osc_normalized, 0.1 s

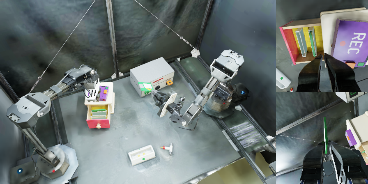R 92 -85 214, 97 26 0, -10 37 -92, 5. L 203 178 150, -1 0 -100, 91 -40 -1, 0. Camera -480 242 1075, 56 -24 -80, -39 -92 0

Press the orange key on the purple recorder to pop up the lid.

[-0.007, -0.006, -0.005, -0.004, -0.001, 0.004, 1.00, 0.044, -0.057, 0.024, 0.036, -0.019, -0.014, 1.00]
